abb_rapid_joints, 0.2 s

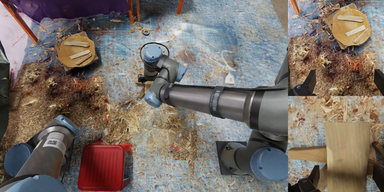R joints -31 -120 -104 -45 90 60, 419 -28 57, 0 0 -100, -3 -100 0, 82. L joints -44 -54 -111 -85 72 40, 370 542 472, 45 1 -89, 4 -100 1, 88. Camera 73 0 821, 33 1 -95, 2 -100 -1
T_ROB_R: MoveAbsJ [-31.1,-120.4,-104.0,-45.3,90.4,59.7], vmax, fine, tool0;
T_ROB_R: g_MoveTo 81.6;
T_ROB_L: MoveAbsJ [-44.0,-54.2,-110.8,-85.2,71.5,39.9], vmax, fine, tool0;
T_ROB_L: g_MoveTo 87.5;

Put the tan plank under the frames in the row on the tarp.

T_ROB_R: MoveAbsJ [-31.2,-120.4,-104.2,-45.2,90.4,59.6], vmax, fine, tool0;
T_ROB_R: g_MoveTo 82.6;
